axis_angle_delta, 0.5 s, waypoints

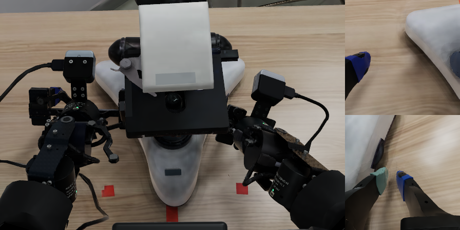R 407 -104 26, 71 12 -70, -17 -93 -34, 12. L 438 137 63, 80 -3 -60, -5 -100 -1, 99. Camera -70 9 818, 52 -1 -85, -2 -100 0

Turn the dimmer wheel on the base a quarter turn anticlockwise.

right position: 1.6 1.2 -0.2; rotation: -0.29 0.55 -0.78 0.6; gripper: 1.4
left position: -1.0 -0.4 -1.2; rotation: -0.01 0.95 -0.31 2.6; gripper: 10.0
